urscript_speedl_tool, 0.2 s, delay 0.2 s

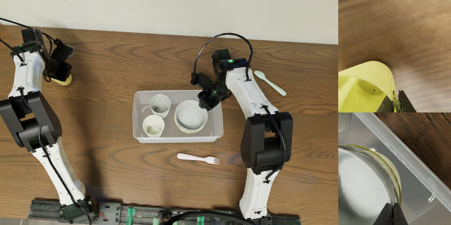R 137 827 362, -32 95 -6, 70 28 66, 3. L -385 831 492, 8 94 32, 93 5 -37, 6. Camera 907, 2 93 37, 100 -2 0

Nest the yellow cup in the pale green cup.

speedl(in_tool([-0.001, 0.002, 0.001, 0.00, 0.00, 0.00]), a=5) # right
rq_move(255) # right
speedl(in_tool([0.018, -0.009, -0.034, 0.03, 0.03, 0.03]), a=5) # left
rq_move(254) # left
